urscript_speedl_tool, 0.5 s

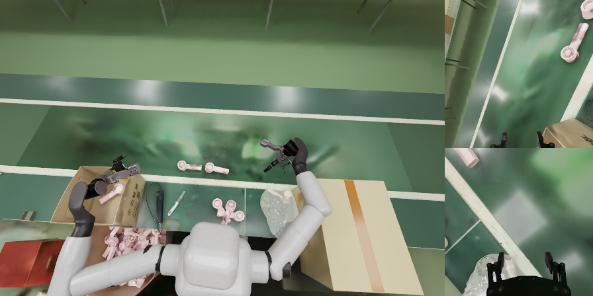R 297 1120 420, -28 96 -6, 67 24 70, 71. L -510 911 366, 4 68 73, 33 68 -65, 52. Camera 1256, 0 90 45, 100 0 0

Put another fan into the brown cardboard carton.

speedl(in_tool([0.000, 0.000, 0.000, 0.00, 0.00, 0.00]), a=5) # right
rq_move(0) # right
speedl(in_tool([0.123, 0.064, 0.050, -0.07, 0.21, 0.46]), a=5) # left
rq_move(66) # left
